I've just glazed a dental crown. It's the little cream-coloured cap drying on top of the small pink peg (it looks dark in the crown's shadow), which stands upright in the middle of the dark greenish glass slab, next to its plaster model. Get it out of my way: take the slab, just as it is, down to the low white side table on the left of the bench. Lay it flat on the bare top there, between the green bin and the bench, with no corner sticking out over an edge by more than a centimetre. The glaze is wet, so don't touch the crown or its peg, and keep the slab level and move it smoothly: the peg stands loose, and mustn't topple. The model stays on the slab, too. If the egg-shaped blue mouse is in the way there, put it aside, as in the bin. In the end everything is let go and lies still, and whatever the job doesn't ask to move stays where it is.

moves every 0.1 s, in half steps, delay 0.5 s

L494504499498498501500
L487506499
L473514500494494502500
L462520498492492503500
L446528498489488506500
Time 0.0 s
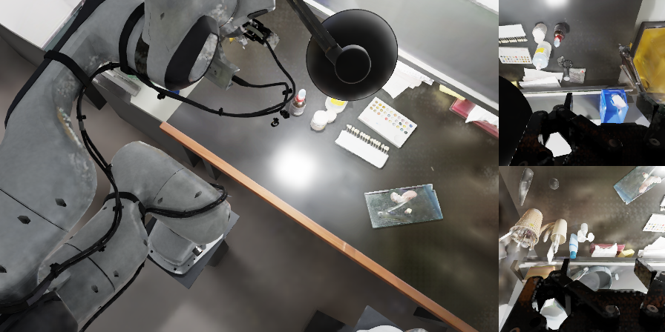C573 R651659268528588539417501556088e551615155 L504656371528586542419497558088e425617240

L438530496488486507500
L459520498491492504500
L462520498491492504500
L450528497486488505500
L434532501485486506500
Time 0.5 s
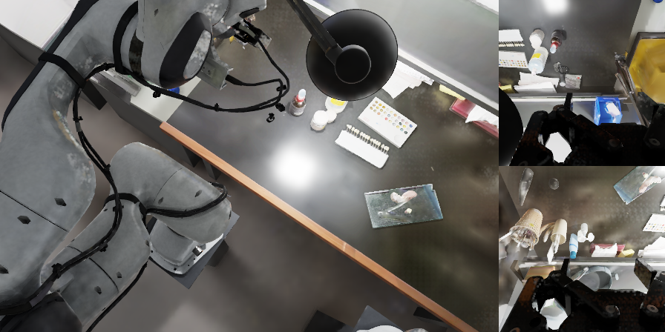C573 R651659268528588539417501556088e551615155 L496660370523589539415499553088e427617239

L438530503488486507500
L440534502488486507500
L438538503486486505500
L460524502492492503500
L465526506492492503500
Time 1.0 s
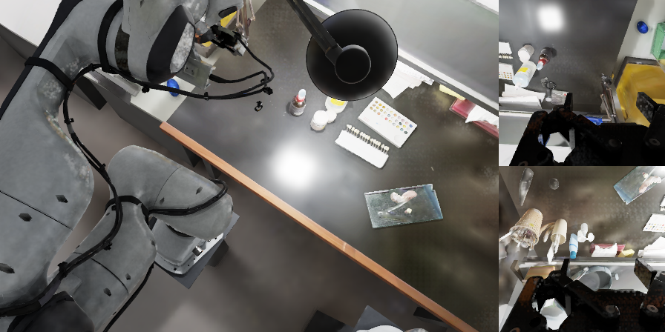C573 R651659268528588539417501556088e551615155 L482667370515594530410501543088e432615237

L458536511491488504500
L443548514488486504500
L451548524491488504500
L456548525492488503500
L460552527492488503500
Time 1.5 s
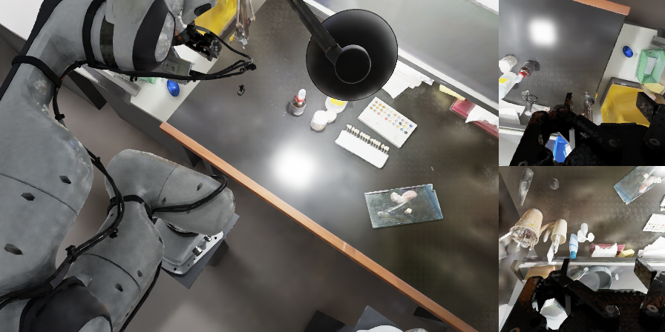C573 R651659268528588539417501556088e551615155 L470675370509597523406501533088e437611239

L465552530494490502500
L469552535497490502500
L470556537497490502500
L481536524498494501500
L483534525500494500500
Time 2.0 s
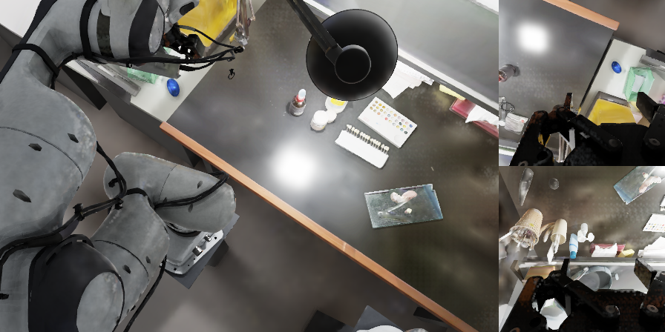C573 R651659268528588539417501556088e551615155 L458688375504599514402501521088e442602248

L483542530500492500500
L477564539497490500500
L488544534
L489534533500494500500
L483542530500492500500
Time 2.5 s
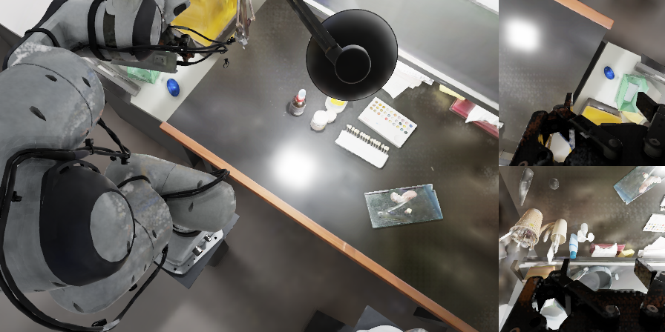C573 R651659268528588539417501556088e551615155 L452699382502599512401500514088e446594263

L477564539497492500500
L489544533
L489536533500494500500
L483542530499490498500
L476564538498490501500
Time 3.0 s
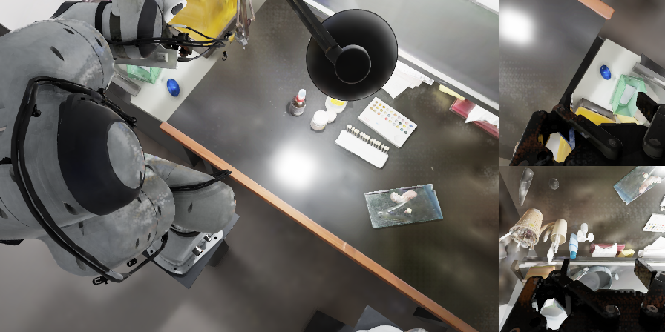C573 R651659268528588539417501556088e551615155 L446712390501599511400500506088e449590279

L488544534
L488538531500496500500
L480542530498492497500
L474562542497492500500
L490546534
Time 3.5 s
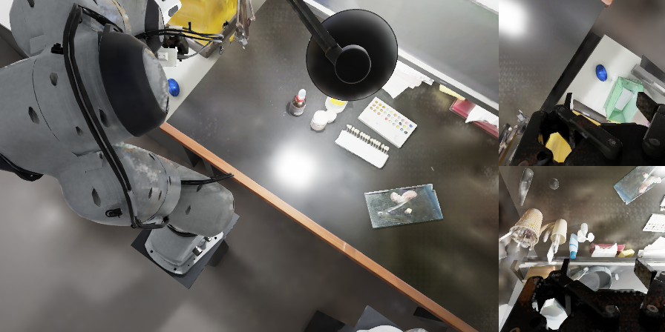C573 R651659268528588539417501556088e551615155 L442726398500600509400500499088e455589300

L491538532500494500500
L480540530500490497500
L476556538499492498500
L486558538498494501500
L488540531500494500500
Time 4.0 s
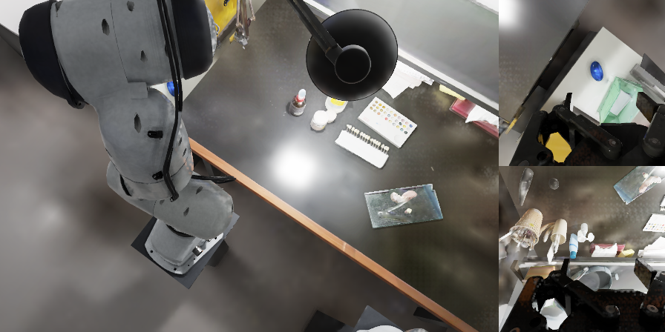C573 R651659268528588539417501556088e551615155 L439738407499600507400499494088e466594321

L487528522
L490520517500498500500
L495520514498496501500
L497518512
L496518511
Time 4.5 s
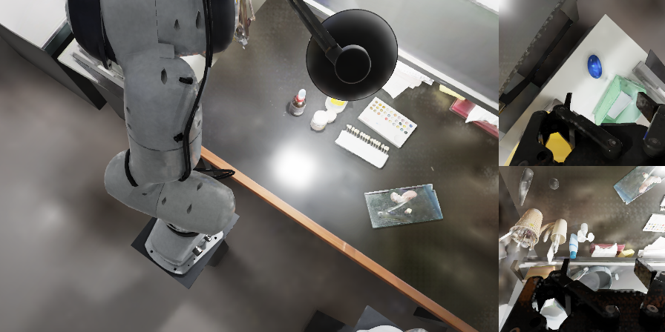C573 R651659268528588539417501556088e551615155 L434749414499600506401500486088e471602336

L496514511499498498500
L494512509
L498508507
L498510507
L498512507500498500500
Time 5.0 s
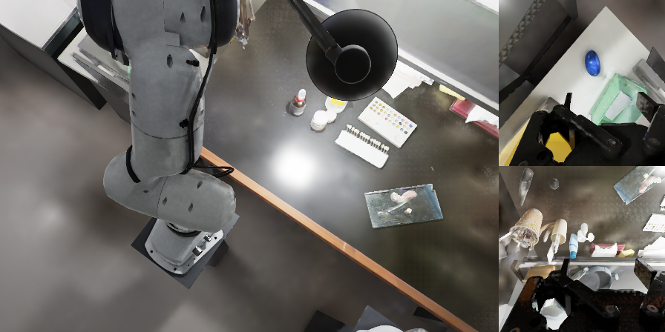C573 R651659268528588539417501556088e551615155 L432754417498600505401499484088e471606342

L495510506
L498506504
hold
hold
hold
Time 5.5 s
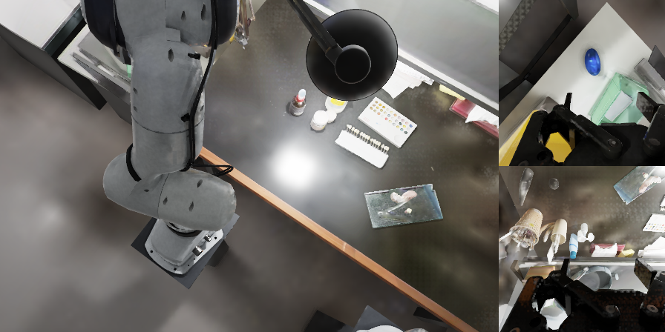C573 R651659268528588539417501556088e551615155 L431756419499600505402499483088e471608344

L500512500500498500500
L500524497500494500500
L499550496497490500490
L501568494497488500490
L500550500497492500492
L500548500499492498492
L503552498498488497491
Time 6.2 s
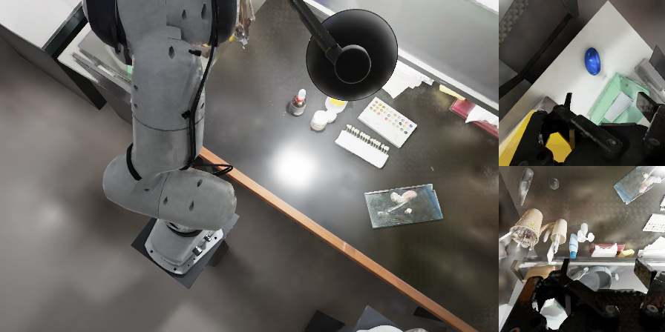C573 R651659268528588539417501556088e551615155 L431759419499600504402500480088e471611347

L498568491497488500493
L498572497498490501495
L504562502499492498495
L500546500499494498500
L497540502
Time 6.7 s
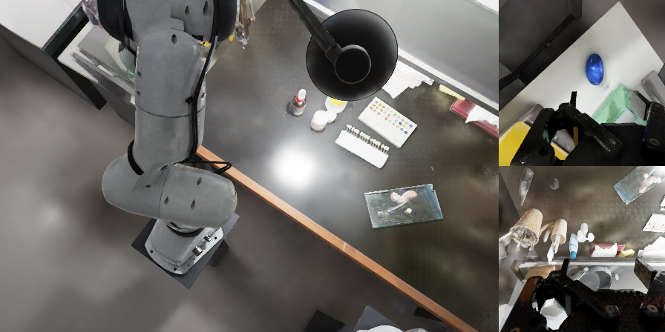C573 R651659268528588539417501556088e551615155 L432773417500600502405501470069e470620354

L501536502
L501538502
L497524502
L500514503
L501514502
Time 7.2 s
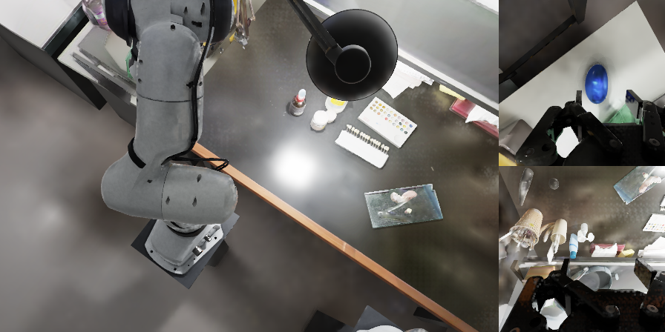C573 R651659268528588539417501556088e551615155 L432788416500600500407500464064e468630361

L500520500
L497520502
L500516503
L498508501
L498510501
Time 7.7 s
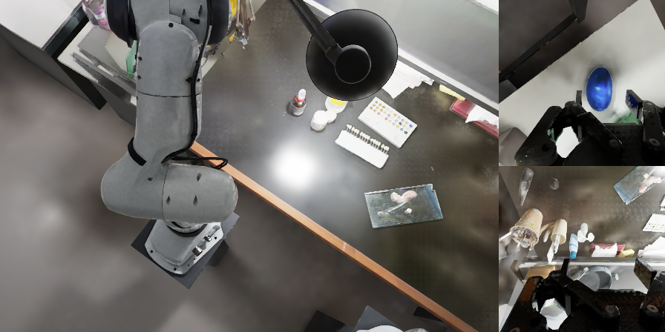C573 R651659268528588539417501556088e551615155 L432794416500600500407500464064e466635364

L498512501
L500512500
L498508501
hold
hold
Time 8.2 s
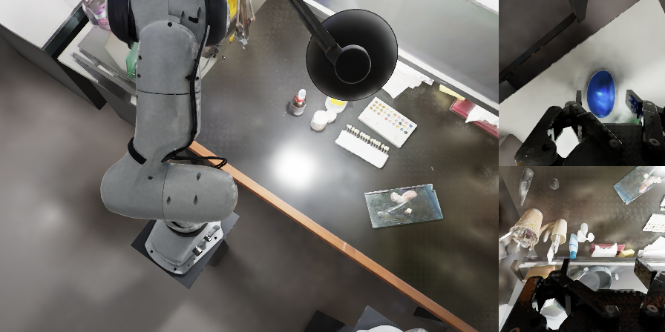C573 R651659268528588539417501556088e551615155 L432797416500600500407500464064e466638365

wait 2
L500500500500500500460
L500500500500500500460
L500500500500500500460
L500500500500500500460
L500500500500500500460
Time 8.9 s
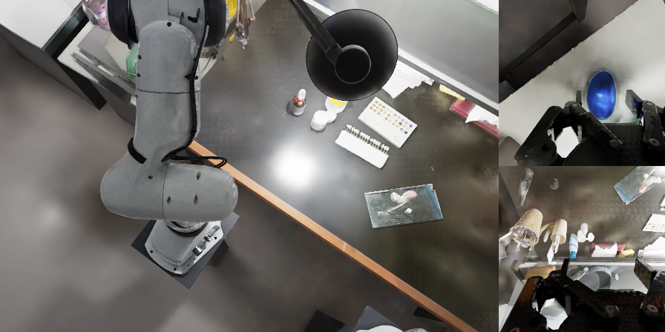C573 R651659268528588539417501556088e551615155 L432799416500600500407500464064e465639365

L500500500500500500460
L500500500500500500460
L500500500500500500460
hold
hold
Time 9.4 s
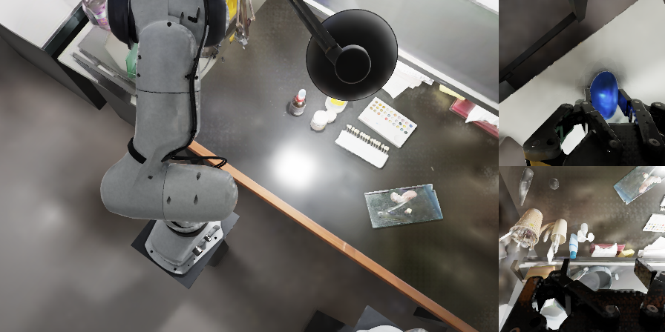C573 R651659268528588539417501556088e551615155 L432799416500600500407500464042e465639365

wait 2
L500492500
L500484500
L500464500
L502448496
L502430496
L501420494
L496420501498496501490
L492426503498492501490
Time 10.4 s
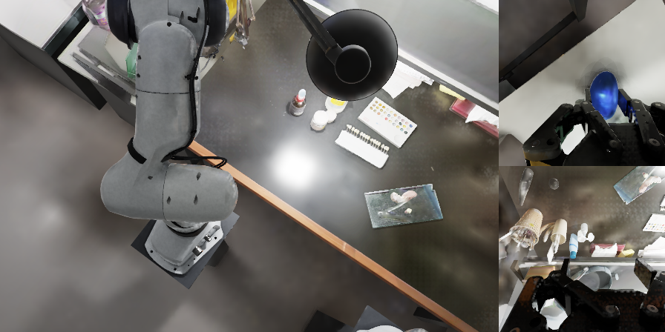C573 R651659268528588539417501556088e551615155 L431796417500600501407500464042e466636364

L483448515497484500490
L478464524497480500490
L467482539498474501490
L463494547498468501490
L460504550498466501490
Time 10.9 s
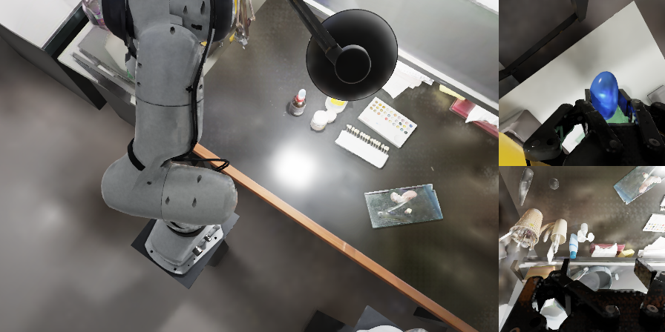C573 R651659268528588539417501556088e551615155 L431777418500600501408500462042e469625358

L458506554498466501490
L458504554498464501490
L461504551499466498490
L475502531499480498490
L479502525500484500490
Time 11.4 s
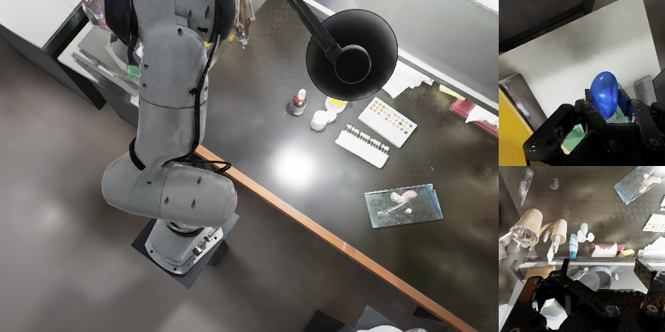C573 R651659268528588539417501556088e551615155 L422772428500600500421500439042e469626358

L479500525498480501490
L478502531498482501490
L483502520497488500490
L485500513500490500490
L488498511500490500490
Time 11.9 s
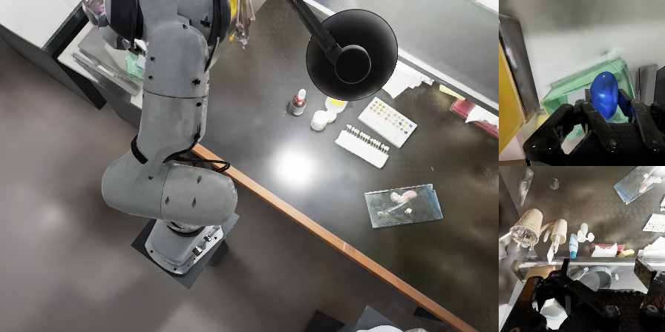C573 R651659268528588539417501556088e551615155 L414773438500600500439500421042e467635363

L488500511500490500490
L490502510498492501490
L491500512498492501490
L491498512498492501490
L490498510500492500490
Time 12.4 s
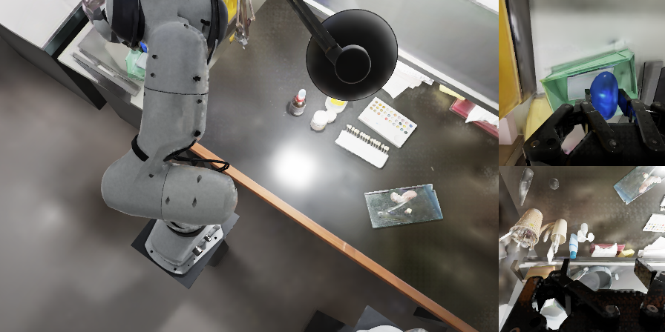C573 R651659268528588539417501556088e551615155 L410774444500600500449500414042e465639365

L491500504
L496500501
hold
hold
hold
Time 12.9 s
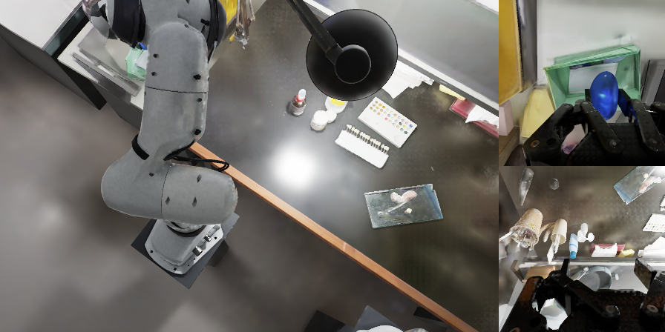C573 R651659268528588539417501556088e551615155 L408774447500600500455500411042e464641366

hold
L499502498
L499506498
L499510498
L500514500
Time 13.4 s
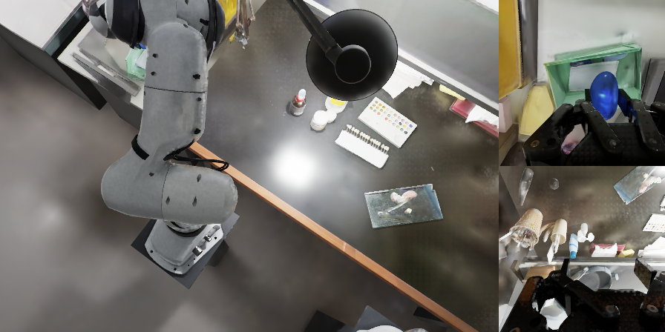C573 R651659268528588539417501556088e551615155 L407774447500600500456500410042e464642367

L500512503
L500514503
L500514503
L500514503
L500512503
L500514503
L500512503
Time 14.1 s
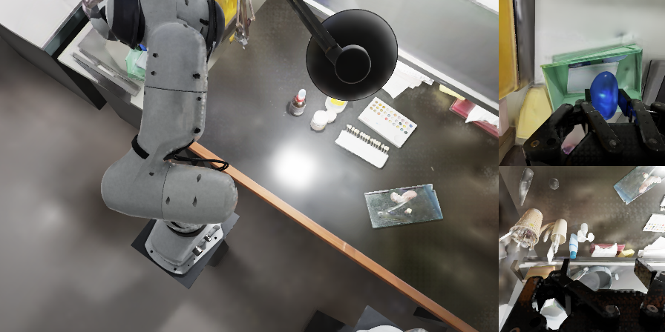C573 R651659268528588539417501556088e551615155 L407777446500600499455499410042e463644367

L500514503
L500514503
L500514503
L500514503
L500514503
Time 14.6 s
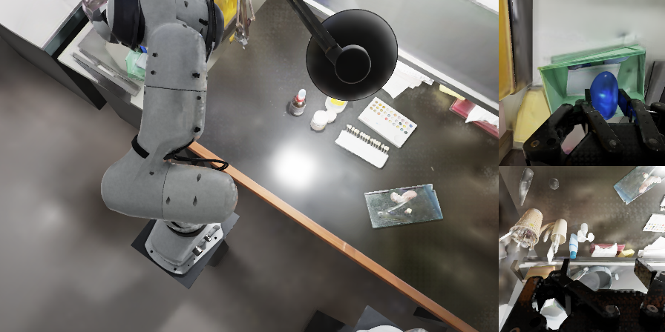C573 R651659268528588539417501556088e551615155 L407780446500600499456499410042e463646368

L500512503
L500514503
L500514503
L500512503
L500514503
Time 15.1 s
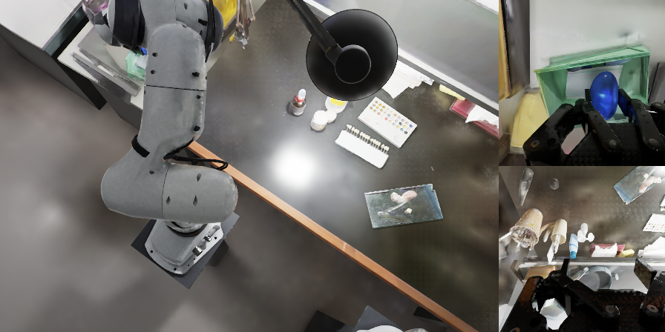C573 R651659268528588539417501556088e551615155 L408783446500600499456499410042e462648368

L500514503
L500514503
L500514503
L500514503
L500512503
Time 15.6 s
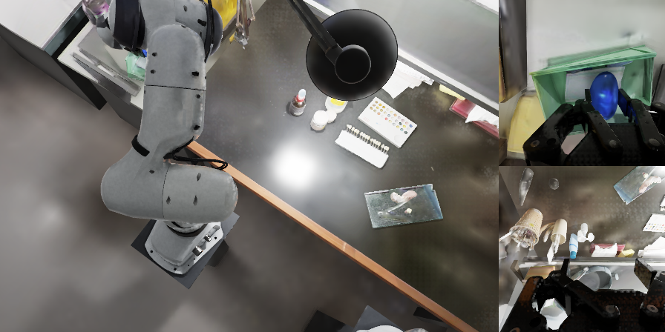C573 R651659268528588539417501556088e551615155 L408786446500600499456499410042e462650369

L500514503
L500514503
L500514503
L500514503
L500512503
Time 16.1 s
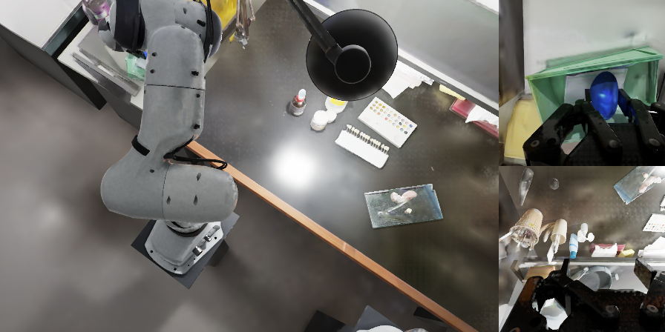C573 R651659268528588539417501556088e551615155 L408790446500600499456499410042e461653369

L500510503
L500508503
L500508503
L500510503
L500512503
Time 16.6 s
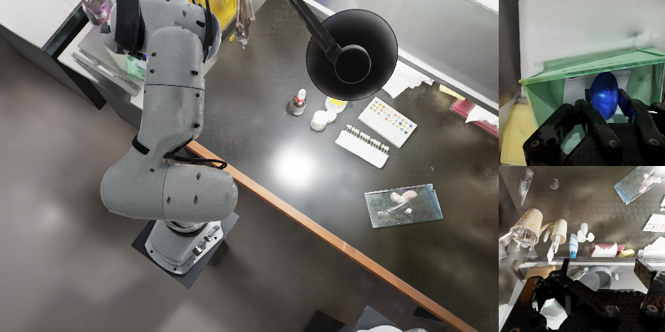C573 R651659268528588539417501556088e551615155 L408793446500600499456499410042e461655370

L500510503
L500508503
L500510503
L500510503
L498510501
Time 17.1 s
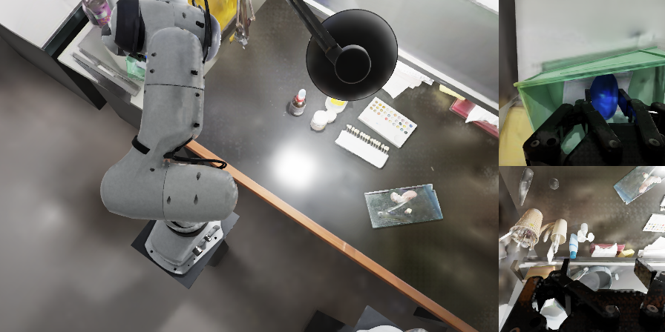C573 R651659268528588539417501556088e551615155 L408795446500600499455499410042e460657370

L498510501
L498512501
L500500500
hold
hold
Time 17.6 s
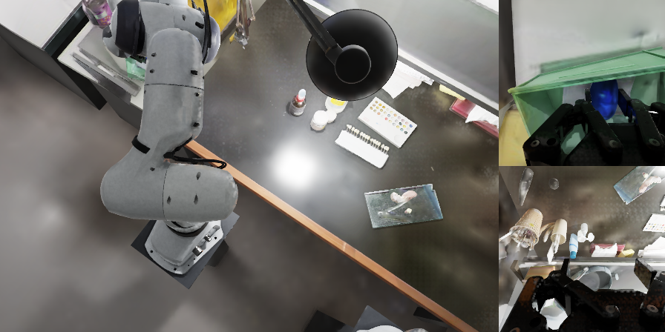C573 R651659268528588539417501556088e551615155 L408797446500600499455499410042e460658370

hold
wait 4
L500502500500500500517
L500502500500500500517
L500502500500500500517
L500500500500500500511
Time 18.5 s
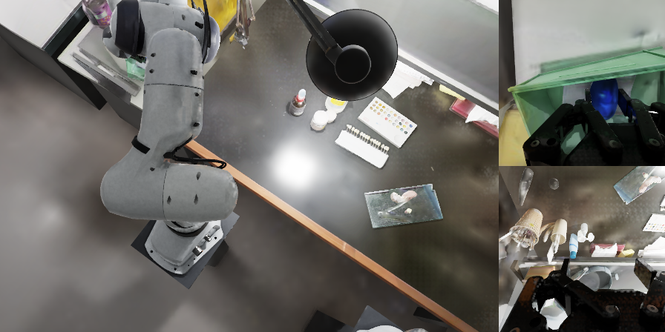C573 R651659268528588539417501556088e551615155 L408797447500600500456500410042e460658370

hold
hold
hold
hold
hold
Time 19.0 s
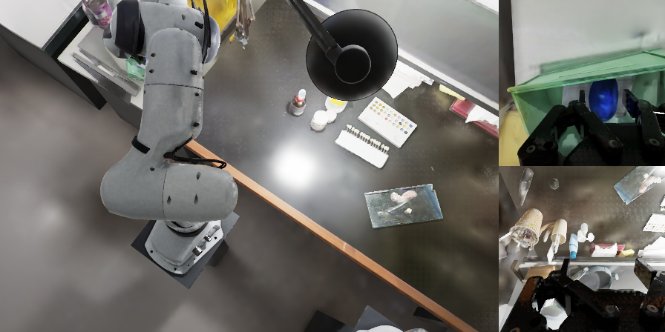C573 R651659268528588539417501556088e551615155 L408797446500600500456500410059e460658370

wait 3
L500494500
L500486500
L500470500
L500458497
L501440494
L502430493
L502416493
L502412493
L505412484497504500500
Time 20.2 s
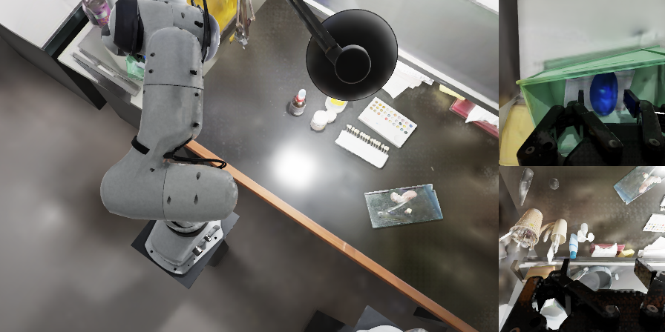C573 R651659268528588539417501556087e551615155 L408792447500600500456500410059e460653369

L510416473497506500500
L516420461498510501500
L522422452498516501500
L529426434497520500505
L530428426497522500505
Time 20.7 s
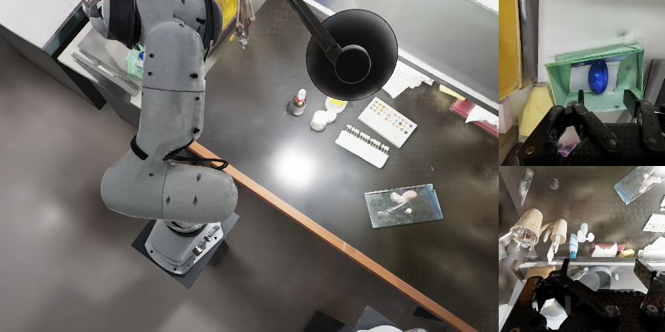C573 R651659268528588539417501556087e551615155 L408770447501600500454500411059e463638364

L532430419498526501506
L535432420498526501500
L536434417498526501500
L533432416497528500500
L534430415497526500506
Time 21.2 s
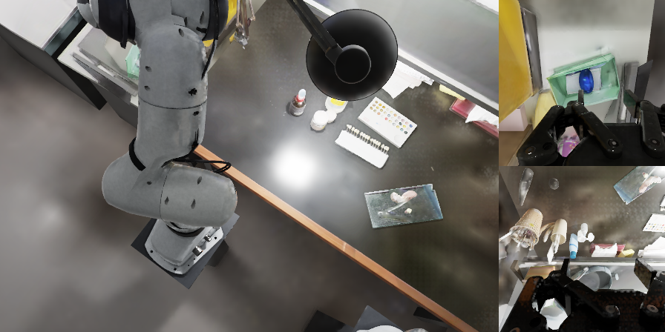C573 R651659268528588539417501556087e551615155 L414750434502600498441499419064e467618352

L534430415497526500506
L536430417498526501507
L536432417498526501500
L534432415497526500505
L533430416497526500500
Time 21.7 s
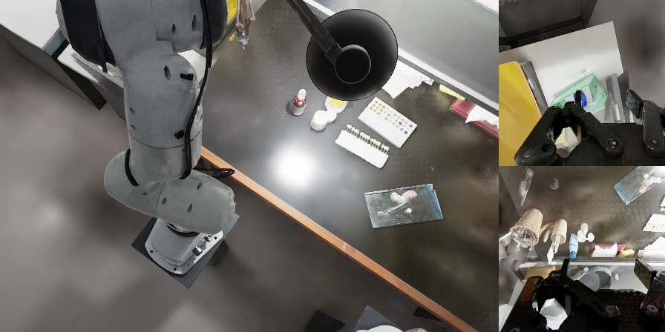C573 R651659268528588539417501556087e551615155 L423732414501600496422499437067e465599329

L532430419497526500505
L535432420498526501500
L535434420498526501505
L534434418498526501500
L534432418497526500505
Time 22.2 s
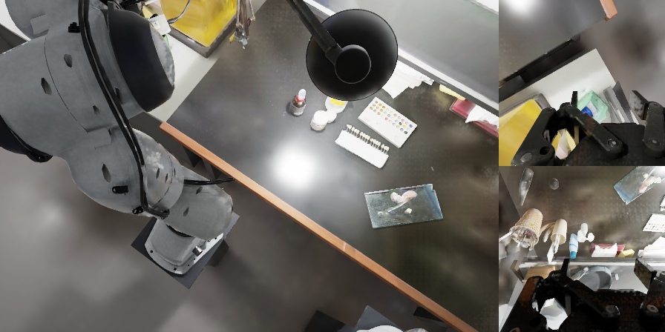C573 R651659268528588539417501556087e551615155 L432714393501600494409499459077e452590295

L532432419497526500500
L530438426500524500500
L526444431500522500500
L521458445498518501500
L520466456497514500500
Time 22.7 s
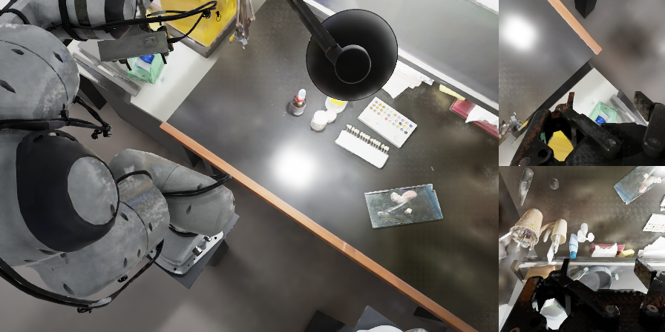C573 R651659268528588539417501556087e551615155 L441695372501600492401499483083e440596262

L514480475498510501500
L510486483
L504494492
L503498498
hold
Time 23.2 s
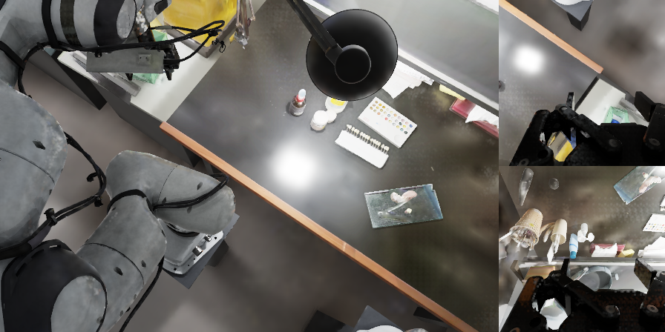C573 R651659268528588539417501556087e551615155 L448682356499600491400499502084e437608243

hold
L507500500500502500500e494502502
L522496499500508500500e485502506
L545488497498516501500e472504513
L566482491496522505500e459504522
